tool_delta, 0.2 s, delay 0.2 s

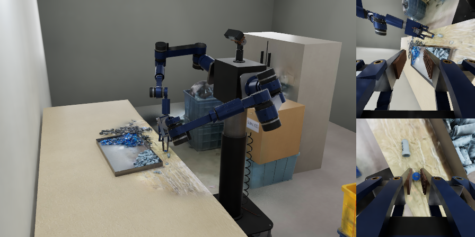R -73 817 1730, -1 94 -33, -100 1 4, 16. L -85 593 1488, -19 44 88, 31 88 -37, 33. Camera 843, 0 34 94, 100 0 0

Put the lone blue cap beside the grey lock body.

R499500504500500500511 L498500499500500501501
